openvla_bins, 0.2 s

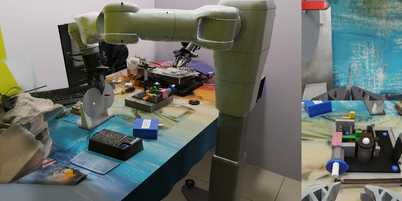R 148 -188 1452, -52 76 -39, -77 -23 59, 25. L -210 -36 1111, 19 93 31, 84 0 -53, 2. Camera 522, -1 -93 -36

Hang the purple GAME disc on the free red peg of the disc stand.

128 128 128 128 128 128 86 126 130 127 125 127 125 0
